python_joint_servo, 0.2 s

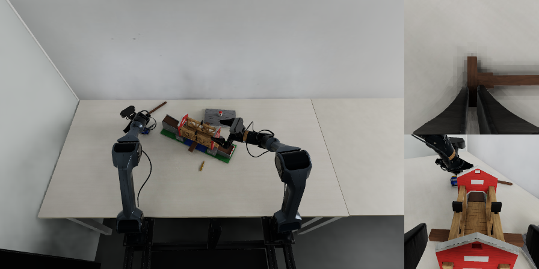R joints 10 112 -58 -73 -58 42, 412 -58 170, 43 87 -25, 90 -44 0, 99. L joints 0 138 -100 41 36 -72, 556 393 21, 44 41 -80, 67 -74 -1, 9. Camera -170 17 1070, 53 0 -85, -1 -100 -1
right.servo_j([0.174, 1.956, -1.010, -1.279, -1.005, 0.730])
right.gripper.move(0.099)
left.servo_j([0.002, 2.402, -1.749, 0.720, 0.632, -1.249])
left.gripper.move(0.009)

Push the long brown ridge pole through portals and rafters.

right.gripper.move(0.100)
left.servo_j([0.009, 2.357, -1.787, 0.647, 0.690, -1.131])
left.gripper.move(0.000)
